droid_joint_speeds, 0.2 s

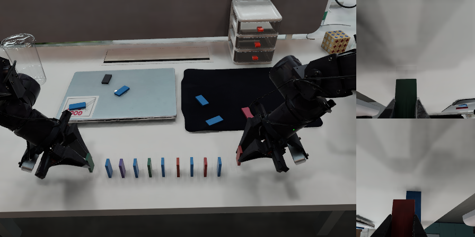R joints 17 95 56 -36 -32 112, 285 -112 54, 4 58 -82, -100 2 -3, 20. L joints 5 102 63 -54 35 -79, 300 227 49, -2 -57 -82, 100 -8 3, 20. Camera -100 35 520, 74 -2 -68, -5 -100 -3

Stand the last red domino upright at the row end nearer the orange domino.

[0.01, 0.03, -0.07, 0.12, -0.04, 0.08, 0.81, -0.03, 0.04, -0.04, 0.08, 0.01, -0.12, 0.81]
